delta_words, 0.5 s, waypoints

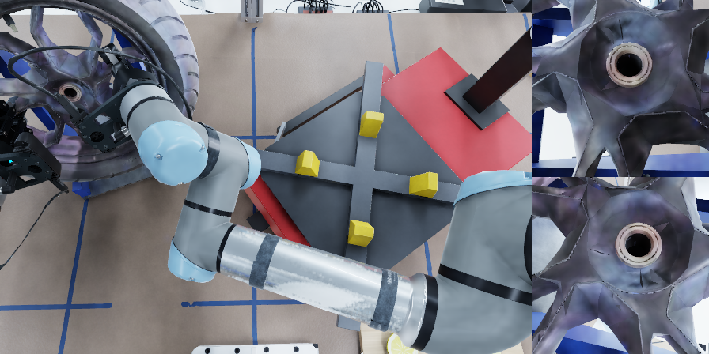R -261 520 404, -50 39 77, -29 -92 28, 14. L -442 546 329, -13 33 94, 15 94 -31, 14. Camera 794, 1 94 33, 100 -1 0

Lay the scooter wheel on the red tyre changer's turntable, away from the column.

R right 2 up 25 near 2 tipaway 1 tipleft 1 close 14 L right 6 up 19 near 3 tipright 1 close 14
